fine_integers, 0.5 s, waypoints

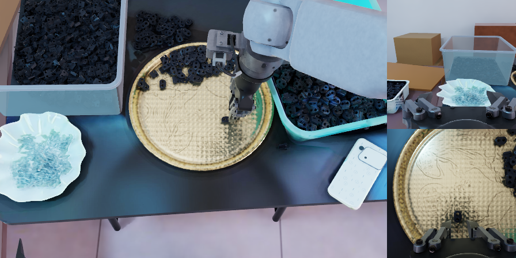R 568 -272 33, 4 15 -99, 94 -34 -2, 27. L 416 194 144, 95 -18 -25, -18 -98 2, 90. Camera 165 -58 915, 40 -13 -90, -31 -95 0
56779,-27180,3257,-24873,-17359,-1814,2668,41638,19441,14418,23823,-2036,18325,8980

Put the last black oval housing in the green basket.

56833,-26611,1317,-24832,-17353,-1804,2662,41638,19441,14419,23823,-2036,18326,8980
